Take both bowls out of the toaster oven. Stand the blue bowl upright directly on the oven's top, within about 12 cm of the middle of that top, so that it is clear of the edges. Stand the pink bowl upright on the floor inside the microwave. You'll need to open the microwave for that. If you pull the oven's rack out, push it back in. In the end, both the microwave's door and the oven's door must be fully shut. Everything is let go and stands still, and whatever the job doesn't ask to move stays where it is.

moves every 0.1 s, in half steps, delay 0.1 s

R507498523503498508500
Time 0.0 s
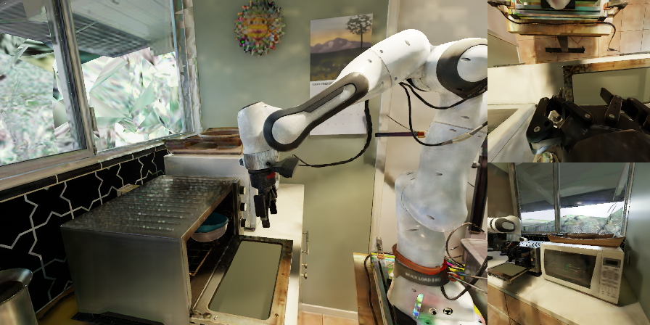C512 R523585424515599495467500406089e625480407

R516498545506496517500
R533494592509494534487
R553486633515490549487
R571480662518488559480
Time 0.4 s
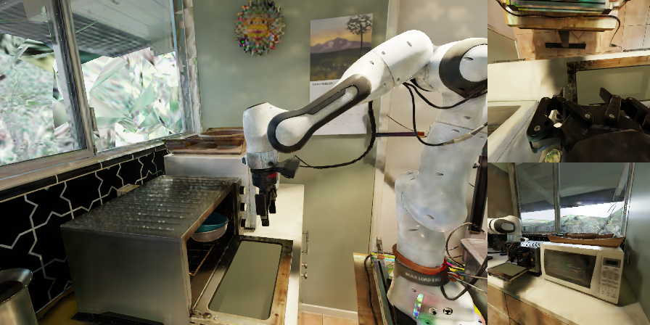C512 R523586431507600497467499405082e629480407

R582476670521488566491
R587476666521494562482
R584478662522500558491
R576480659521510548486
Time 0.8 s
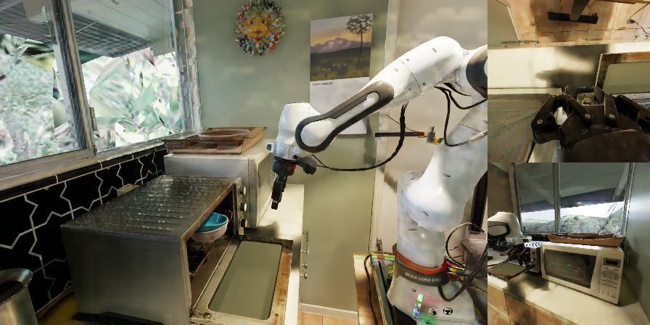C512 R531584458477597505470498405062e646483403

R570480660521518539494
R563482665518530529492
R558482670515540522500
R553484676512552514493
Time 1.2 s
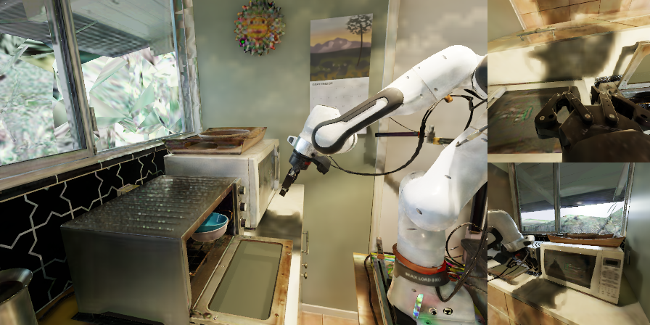C512 R541581482459590517459498409050e653485401

R550488681511560508500
R546490687506568501493
R539490690504570499500
R531492674503564496500
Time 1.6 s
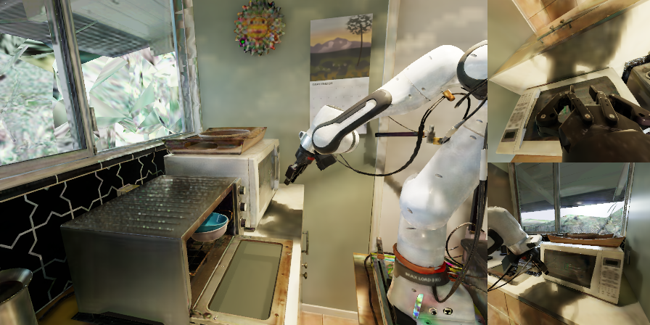C512 R550578506461586532434498425042e646483402

R524494657503558496500
R514498623503546496500
R508498598502534498500
R503498565502522498500
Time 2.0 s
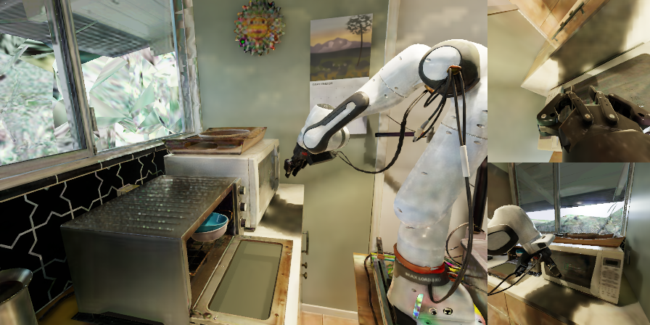C512 R555578525472586542416499445041e632480408

R500494542502512498500
R498492526502506498500
R499492518
R500492514
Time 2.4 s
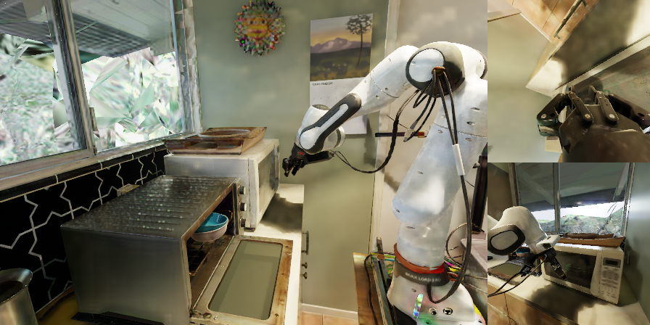C512 R555578530474587543413499450041e628480411

R500494514
R500494512
R501498508
R499500504
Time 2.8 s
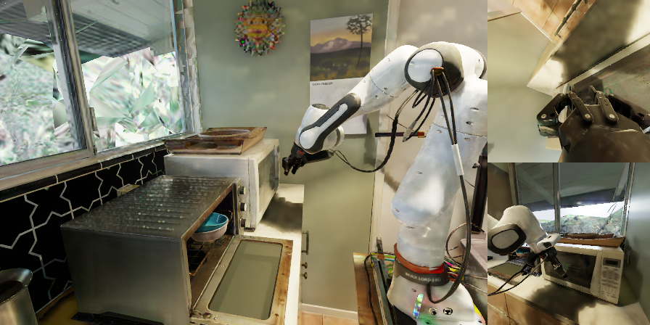C512 R555577531475586544413500451041e628480411

hold
hold
hold
hold
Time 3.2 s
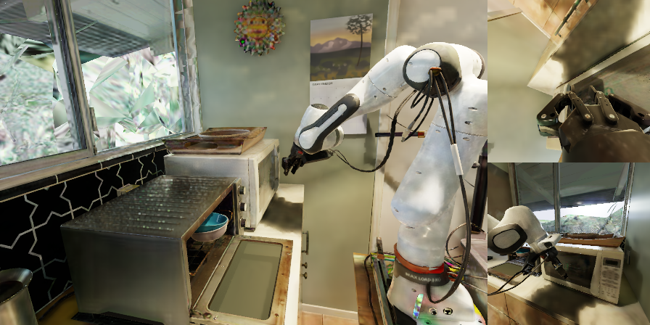C512 R555577532475586544413500451041e627480413

hold
R496504526502500502500
R492508553504498503500
R486516595506496503500
R479524628507492505500
R473530646507490505500
R470532653510488503500
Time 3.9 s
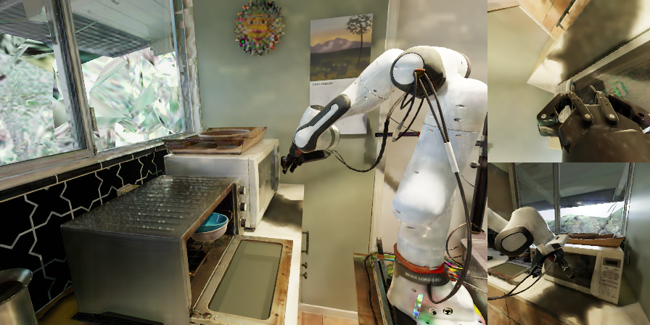C512 R554578543473585546413499451041e622481419

R469528633510490501500
R472520611510492499500
R474512581508494499500
R477502561506494499500
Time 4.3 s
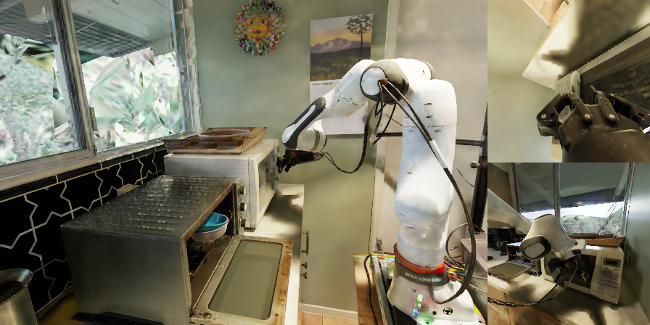C512 R551583560470583547414499448041e611484432

R481496548504496501500
R482494542
R489496537
R493498533
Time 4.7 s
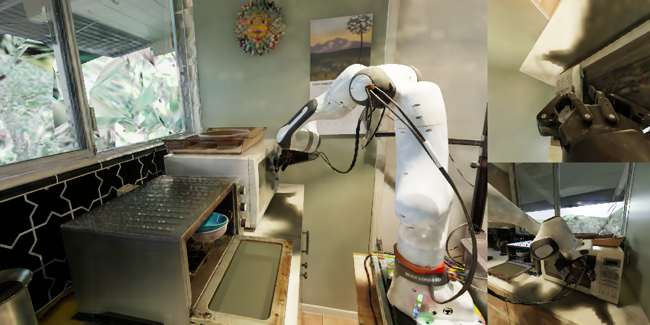C512 R548583566470582548415500448041e606487437

R497498534
R497496534
R497496532
R497496532
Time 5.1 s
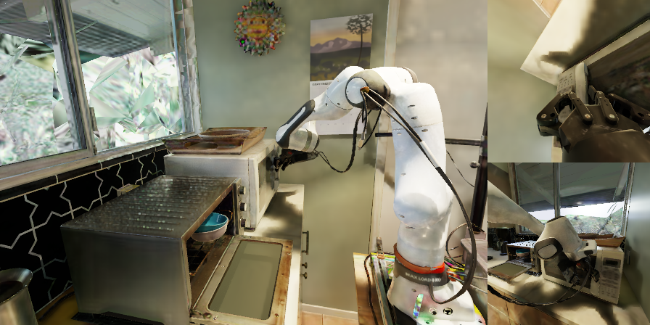C512 R549583570471583548414500448041e604488439

R497496532
R498496530
R495496523
R493496519
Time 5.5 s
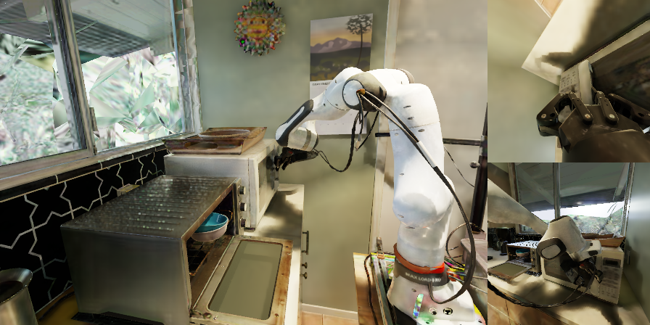C512 R549583573471583548415500448041e603489441

R495496520
R495496520
R495496520
R495496520
R495496520
R495496520
R512496516504500501500
R531496513504504501500
R554496504504510501500
R576496495504516501500
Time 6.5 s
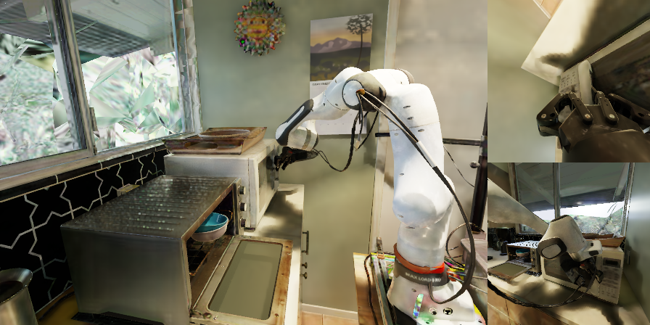C512 R549583573470583547415499448041e604489441

R609496473502528498500
R642496454503536496500
R661496435501540496500
R663496421501540496500
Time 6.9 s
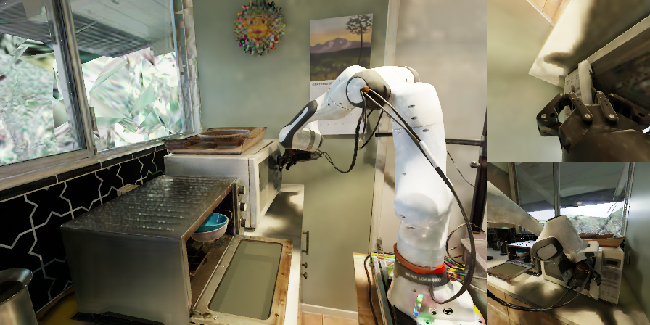C512 R557583570476583549409498458041e607487438

R641494421503536496500
R616494428503530496500
R575490430501518496500
R545484430500510498500
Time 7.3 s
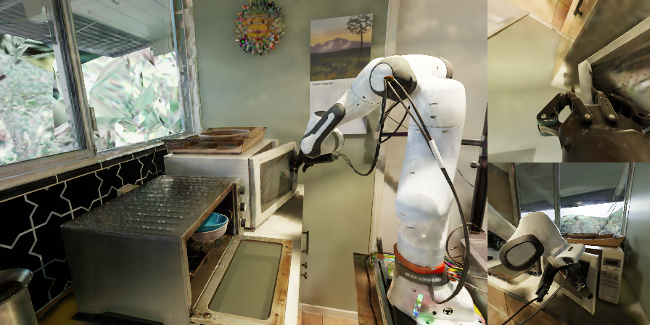C512 R574583559486584553403499477041e619482428

R518480430
R499478425
R493484436
R497490449
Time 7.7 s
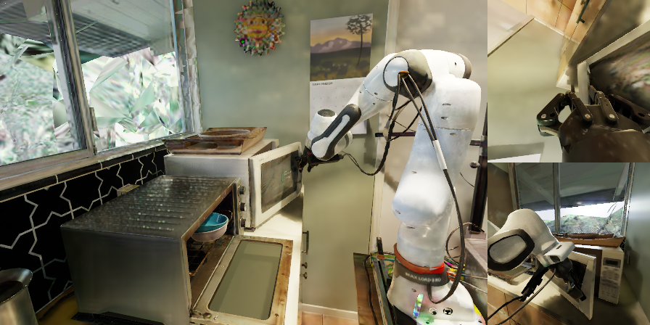C512 R577581553489583555402501480041e624481422

R503494464
R506498473
R505500477
R505502477
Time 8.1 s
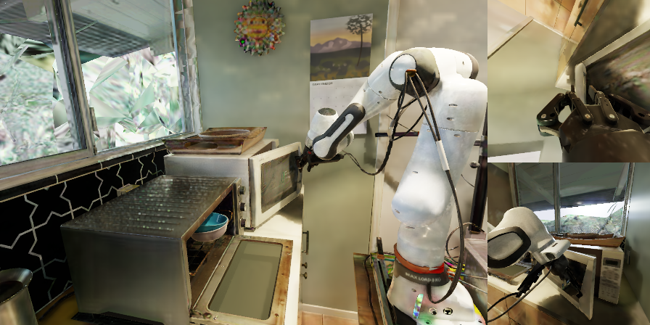C512 R577580550489583555402500480041e626480420

R505500479
R504498484
R501496490
R501498496
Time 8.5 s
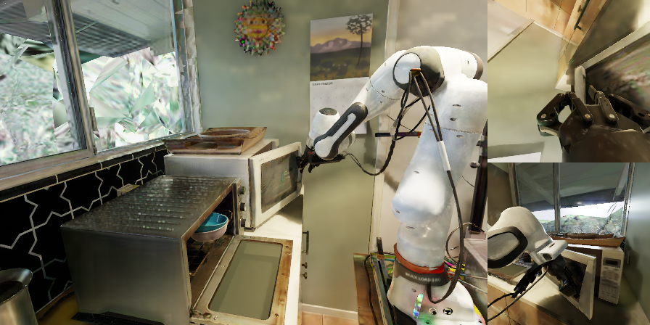C512 R577580548489584554402500480041e628480418

hold
R499502504
R499502504
R499502506
R499502506
R499502506
R499502506
R499502506
R499502506
R499502506
R499502506
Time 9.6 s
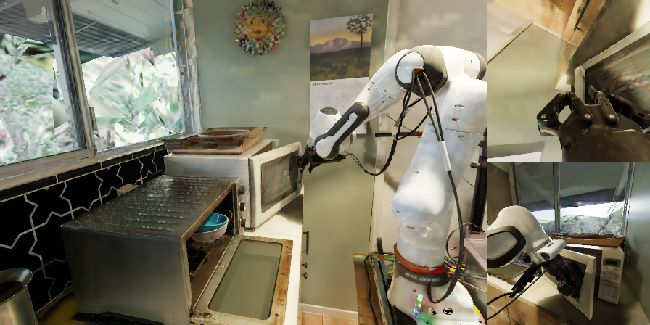C512 R577580547488584553402500480041e628480417

R499500506
R499498506
R499498504
R499498504
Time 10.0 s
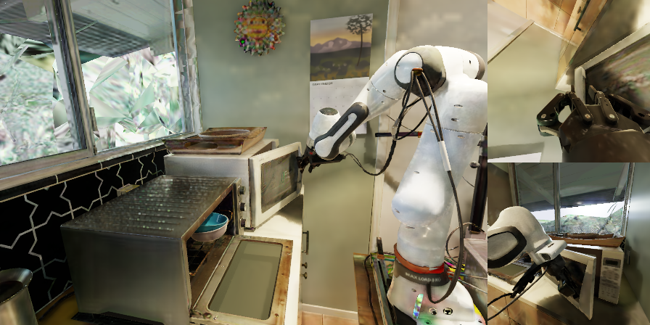C512 R577580547489584553402500480041e628480417

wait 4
R496476485
R492450469
R487406448498498500494
R485366425494496499494
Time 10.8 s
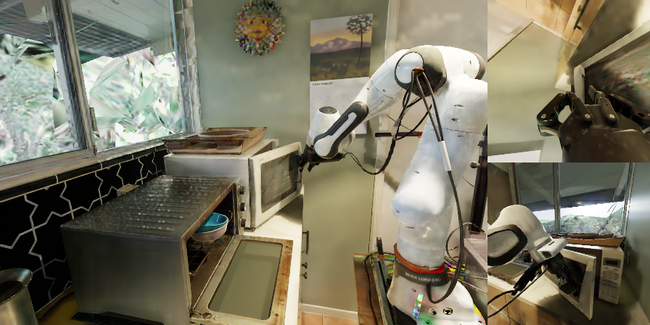C512 R576578547489584554402500479040e629480416

R483334423486490498478
R480318426480484497483
R470330443476480497470
R461348460474478496480
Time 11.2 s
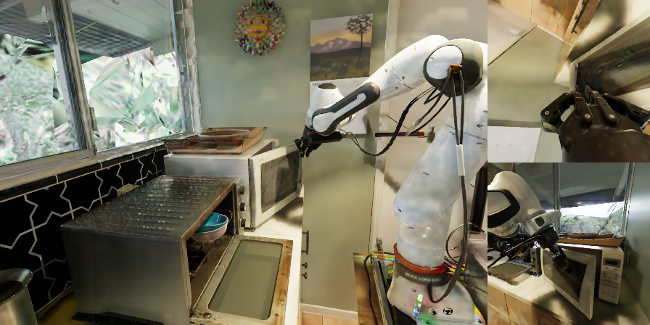C512 R574555540489586549403502476019e637481406

R436394497478480497483
R413430530482484497490
R387468566486490498500
R372492590490494497500
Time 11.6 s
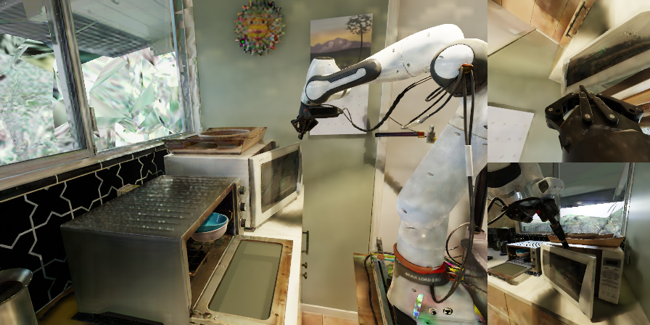C512 R566536537485590542405499468001e637481408

R384520592493498495500
R401540583495498495500
R437568556495498495500
R465588535
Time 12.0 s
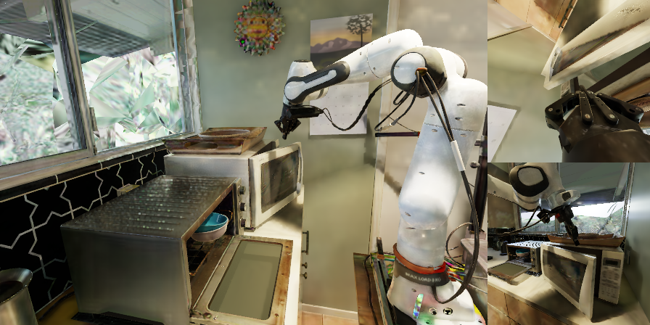C512 R550539548487591539406500467001e623480420

R492580511
R509568491
R541542453495496503500
R568520423493494503500
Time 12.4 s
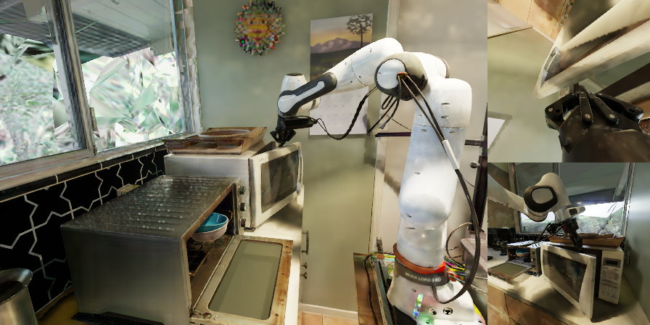C512 R548551552489592538406503467001e618481424

R589502390490490503500
R600494365488488502500
R602496341486486500500
R596500328484484498500
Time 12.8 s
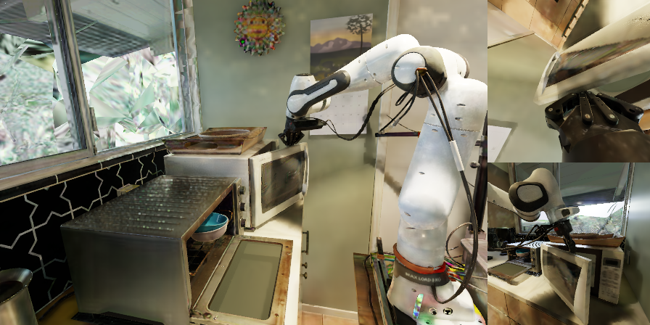C512 R558553542489594534406501465001e627480418

R583506320482484495500
R569508316482484495500
R553508328484486496500
R543510341487486494500
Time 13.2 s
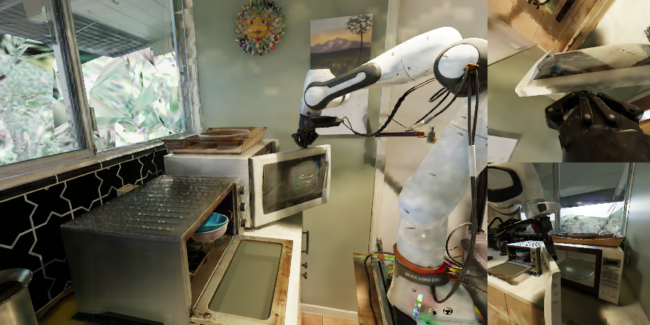C512 R568552521489596525408500460001e642482405

R533510359489488494500
R526512374491490495500
R520512394492492497500
R515510409492494497500
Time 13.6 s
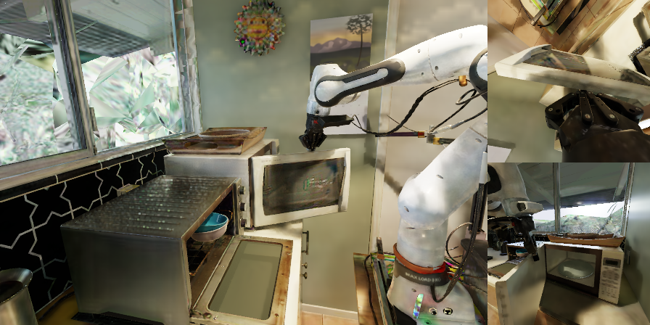C512 R571551503491598519411501454001e651485396

R514510433494498499500
R509510453
R507510469
R506510475
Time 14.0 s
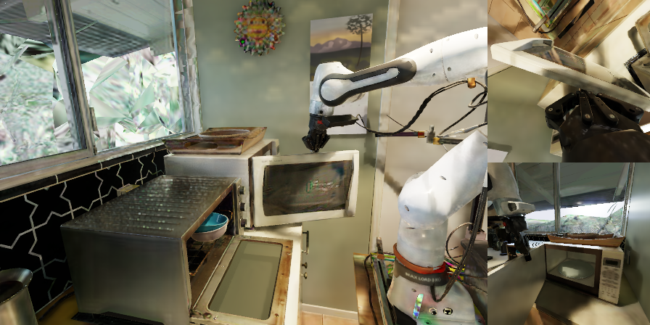C512 R573552496492598517413501452001e655488392

R505510477
R505510479
R503508480
R500504484
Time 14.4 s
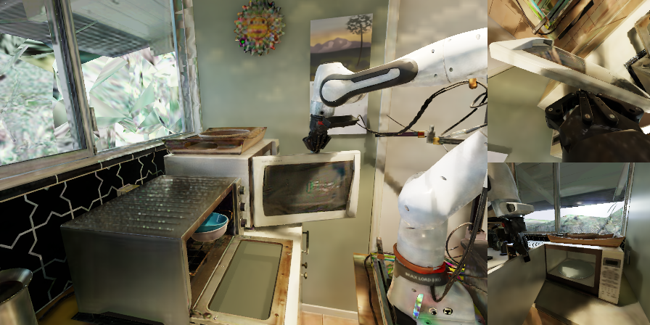C512 R573552495492598517412501452001e656488391

R498500488
R497500493
R496498497
hold
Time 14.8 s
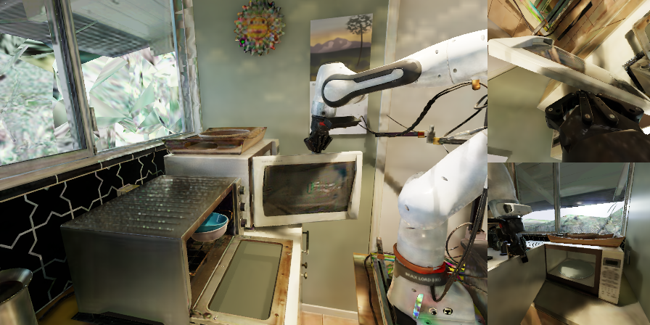C512 R574553493491598516412500453001e657489390

hold
R495470503
R495440509
R489408506
R485386506500496500500
R462406480504490501500
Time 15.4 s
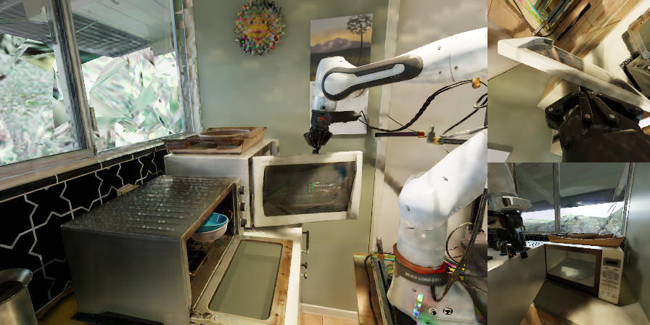C512 R573546492491598516412499452001e657489390

R442432455506484501500
R415470417508476503500
R399492386509472505500
R390506369511470506500
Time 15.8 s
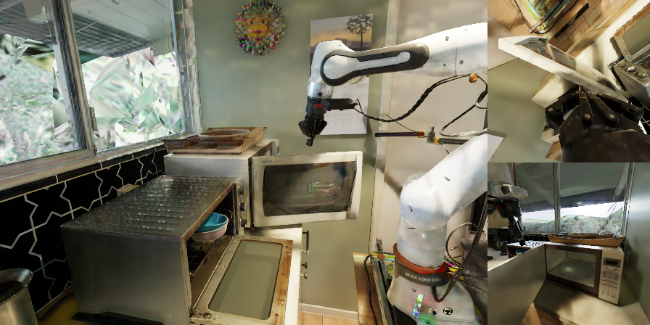C512 R563536483487598517417499445001e658489390

R389514363513468508500
R387518362514468512500
R384520366516468516500
R386522366517470519500
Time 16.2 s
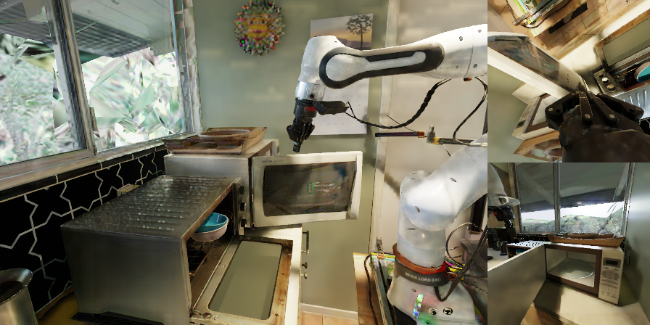C512 R546538460482597518427499432001e662492390

R386526364519472523500
R391530361520472527500
R393534359522472529500
R397538358523474534500
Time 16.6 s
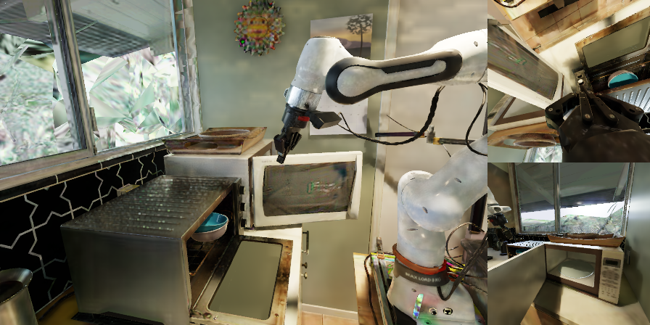C512 R529542437469592523439499421001e665493390

R400538356525474538500
R404542355524476542500
R406544355524476544500
R414540368522478542500
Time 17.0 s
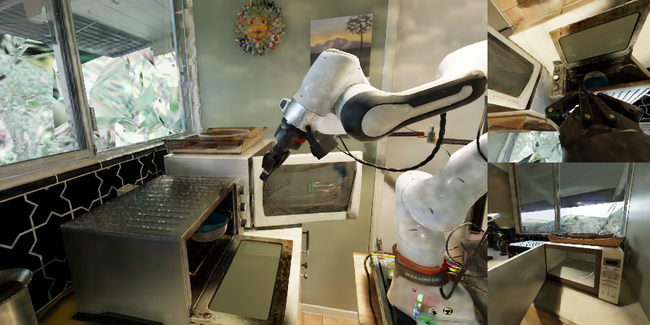C512 R515548413450582527450498414001e666495388

R420536381523480538500
R431526415518484529500
R442518443515488520500
R455506473510492514500
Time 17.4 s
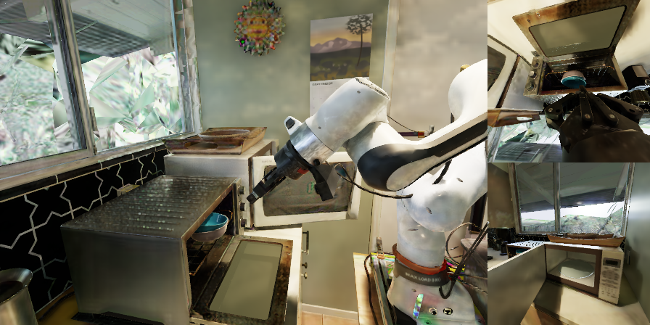C512 R506554393434570529458498409001e665496382

R467498491507494509500
R473494502505496505500
R477492505505496505500
R479494503504496503500
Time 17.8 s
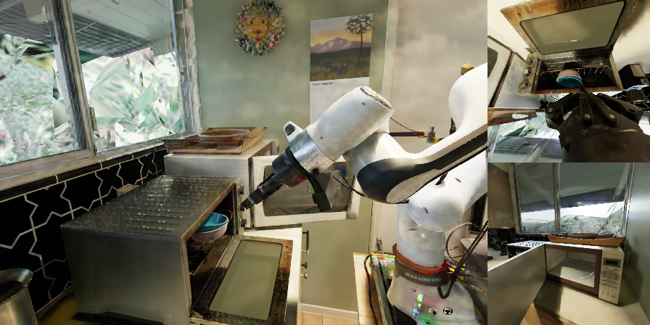C512 R503555391432567529460499408001e663496379

R479494503504496503500
R481496503
R486498500
R490496499
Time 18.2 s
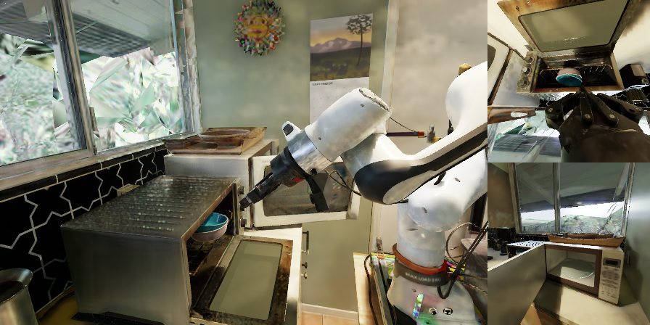C512 R502555391431566529461500408001e662495379

R495496495
R499496496
hold
hold
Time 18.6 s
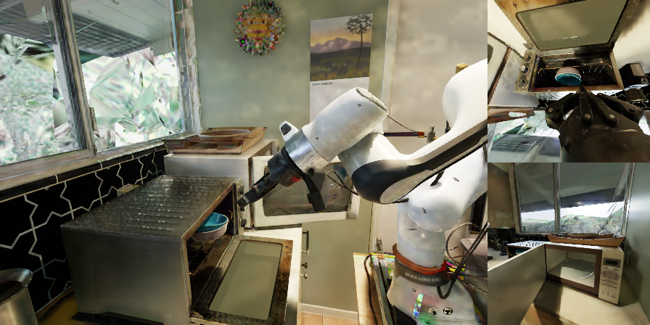C512 R501554391430566529462500408001e660495379

hold
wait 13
R480518495500502502500
R459536490
R423568485500504502500
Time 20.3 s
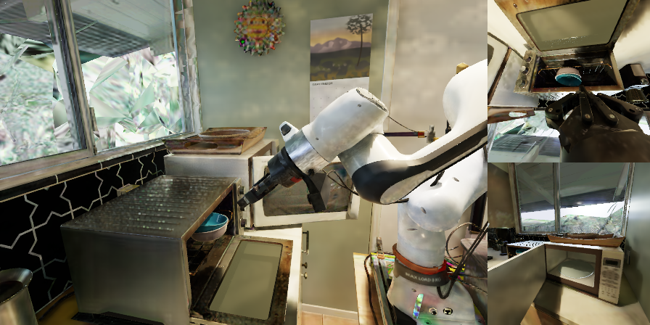C512 R501555391431566530461500408001e659495378

R390590478500504502500
R371602473496504499500
R361604468494504499500
R375584472490500501500
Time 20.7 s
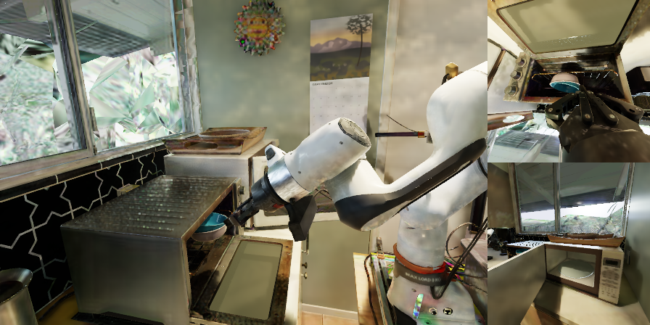C512 R490568389432564536457504410001e644494368

R391566474490498503500
R416544480489496504500
R434532482491496505500
R456522481491496505500
